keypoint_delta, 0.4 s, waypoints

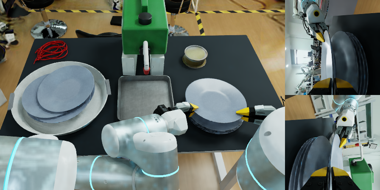R 382 762 528, -94 25 22, -19 -95 25, 4. L 214 755 546, 82 33 46, -25 94 -23, 3. Camera 845, 1 78 63, 100 -1 0

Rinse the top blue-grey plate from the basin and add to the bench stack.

R503503497499495498501504496 L506501502499497503497505501
